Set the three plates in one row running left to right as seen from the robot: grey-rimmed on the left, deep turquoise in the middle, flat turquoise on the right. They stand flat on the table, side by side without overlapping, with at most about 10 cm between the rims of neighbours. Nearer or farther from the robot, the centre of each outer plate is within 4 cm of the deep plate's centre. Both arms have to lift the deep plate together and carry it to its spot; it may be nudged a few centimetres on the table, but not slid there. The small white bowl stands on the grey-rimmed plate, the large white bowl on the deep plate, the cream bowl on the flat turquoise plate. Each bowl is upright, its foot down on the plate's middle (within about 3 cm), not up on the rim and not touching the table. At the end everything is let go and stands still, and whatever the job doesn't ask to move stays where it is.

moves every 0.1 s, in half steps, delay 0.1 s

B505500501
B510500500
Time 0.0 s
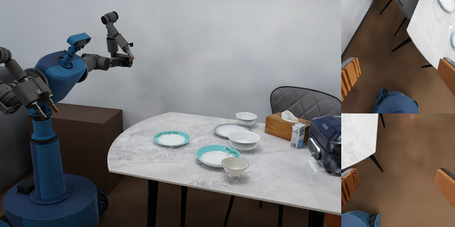C521 R379635605561576477464501407069 L441626843560576473505463407069 E500535

B515500500
B518500500
B519500500
B519500500
B519500500
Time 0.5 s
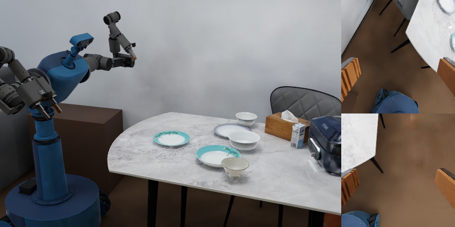C521 R384635603561576477464501407069 L445626841560575473505463407069 E500535

B519500500
B519500501
B519500501
B519499500
B519499500
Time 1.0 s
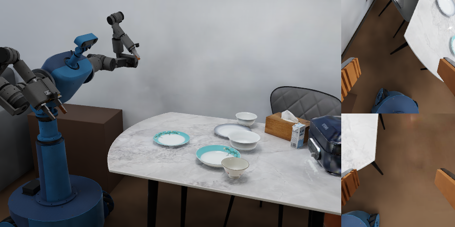C521 R390635601561576477464501407069 L451626839560575473505463407069 E500535

B519499500
B519499500
B520499500
B520499501
B520500501
